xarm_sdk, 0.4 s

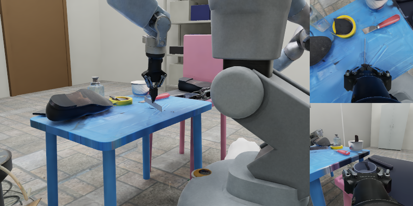R 362 -406 -13, 87 45 -21, 46 -89 0, 79. L 352 -31 37, 13 -11 -99, -64 -77 1, 3. Camera -202 897 274, 49 -84 -22, -86 -51 -1
right.set_servo_cartesian([362.1, -405.6, -12.8, -179.4, -77.9, 27.0])
right.set_gripper_position(651)
left.set_servo_cartesian([352.0, -31.4, 37.5, 179.7, -9.8, -39.4])
left.set_gripper_position(22)

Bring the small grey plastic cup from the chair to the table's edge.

right.set_servo_cartesian([362.3, -407.5, -10.9, -179.7, -77.9, 27.0])
right.set_gripper_position(572)
left.set_servo_cartesian([369.0, -21.0, 36.9, 179.9, -10.0, -53.3])
left.set_gripper_position(0)
